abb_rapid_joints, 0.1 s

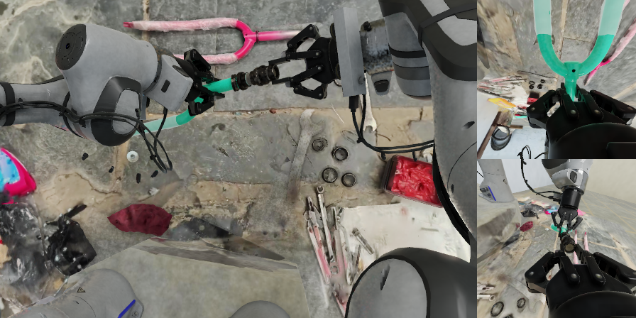R joints -41 42 28 -105 37 105 29, 541 -125 294, -20 87 -45, 94 31 17, 34. L joints 46 39 -52 -139 10 172 67, 507 3 220, 12 -47 -87, 97 25 0, 26. Camera 325 -149 993, 5 10 -99, 17 -98 -9
T_ROB_R: MoveAbsJ [-40.6,41.6,27.8,-105.3,36.8,104.6,29.0], vmax, fine, tool0;
T_ROB_R: g_MoveTo 34.2;
T_ROB_L: MoveAbsJ [45.8,38.9,-51.9,-139.5,10.2,172.1,67.1], vmax, fine, tool0;
T_ROB_L: g_MoveTo 26.5;

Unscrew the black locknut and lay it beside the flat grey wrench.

T_ROB_R: MoveAbsJ [-46.2,45.1,34.5,-104.5,31.9,105.0,-8.9], vmax, fine, tool0;
T_ROB_R: g_MoveTo 0.1;
T_ROB_L: g_MoveTo 0.0;
